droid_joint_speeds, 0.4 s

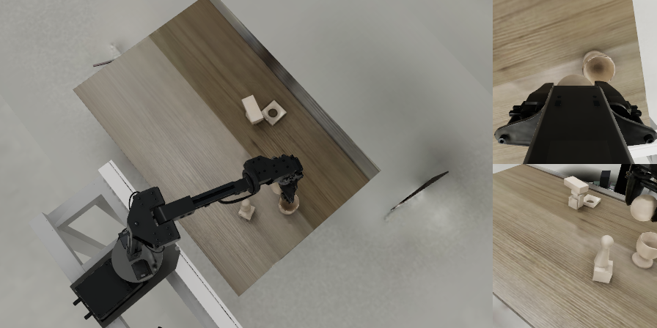R joints -16 13 3 1 73 3, 334 -93 112, 2 0 -100, -34 -94 -1, 42. Camera 95 -251 1396, 16 18 -97, 75 -66 0

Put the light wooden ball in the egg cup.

[-0.15, 0.11, 0.09, 0.01, -0.21, -0.11, 0.38]
